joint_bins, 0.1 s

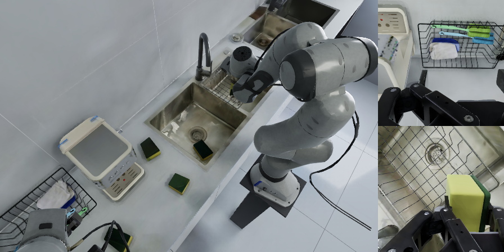R joints -60 -7 25 -158 -36 165 -47, 363 -572 293, 10 -33 -94, -71 64 -30, 40. L joints 2 -63 9 -160 6 125 7, 349 368 564, 47 2 -88, -1 100 1, 88. Camera 36 207 1236, 33 -40 -85, -77 -64 0

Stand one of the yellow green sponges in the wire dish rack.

124 141 123 142 134 125 133 0 128 128 128 128 128 128 128 255
